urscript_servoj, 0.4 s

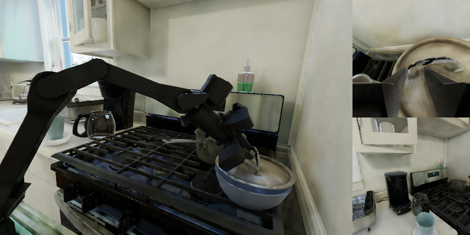R joints -43 119 99 -16 9 36, 411 -427 139, 48 -67 -56, -87 -27 -41, 30. Camera -74 -462 319, 86 47 -21, 49 -87 4
servoj([-0.7591, 2.0683, 1.7361, -0.2769, 0.1603, 0.6356])
rq_move(165)

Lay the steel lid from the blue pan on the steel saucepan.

servoj([-0.7644, 2.0964, 1.7630, -0.2743, 0.1547, 0.6313])
rq_move(164)
